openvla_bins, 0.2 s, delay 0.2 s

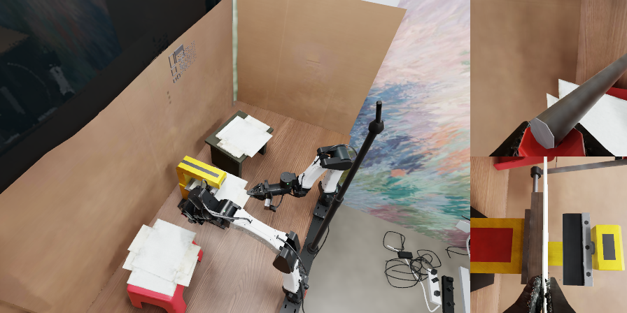R 63 173 1358, -99 14 -8, -2 -61 -79, 2. L -200 210 1143, -68 11 72, 57 69 44, 29. Camera 1367, 0 -61 -79

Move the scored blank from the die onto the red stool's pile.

128 128 128 128 128 128 0 128 128 128 128 128 128 79
